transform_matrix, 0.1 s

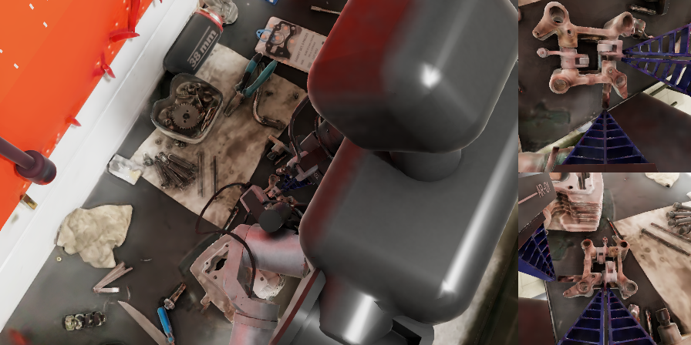R 151 -9 41, 30 68 -67, 92 -39 0, 6. L 94 43 38, -3 -38 -92, -32 -87 37, 0. Camera 99 222 1154, 10 -20 -97, -88 -47 1
right matrix: 0.260 0.919 0.296 0.151 0.616 -0.394 0.682 -0.009 0.744 0.005 -0.668 0.041; gripper: 0.006
left matrix: 0.948 -0.317 -0.032 0.094 -0.305 -0.872 -0.384 0.043 0.094 0.373 -0.923 0.038; gripper: 0.000

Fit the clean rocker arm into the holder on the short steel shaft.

right matrix: 0.261 0.919 0.296 0.151 0.615 -0.394 0.683 -0.008 0.744 0.003 -0.668 0.038; gripper: 0.000
